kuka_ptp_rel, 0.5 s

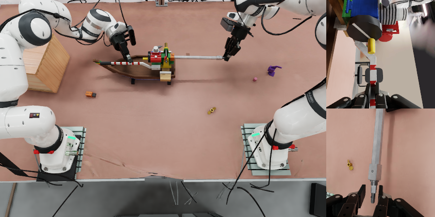R joints 9 12 4 -124 24 108 -88, 407 -336 159, -47 31 -82, 87 2 -49, 27. L joints 5 60 -30 -84 -37 72 45, 378 165 178, -88 -47 2, 2 -1 100, 12. Camera -225 8 1027, 37 -1 -93, -2 -100 0

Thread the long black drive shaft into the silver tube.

R: PTP_REL {A1 -0.10, A2 -0.20, A3 -0.50, A4 1.44, A5 -0.39, A6 -1.66, A7 0.19}
R: GRIP(27.4)
L: GRIP(0.0)
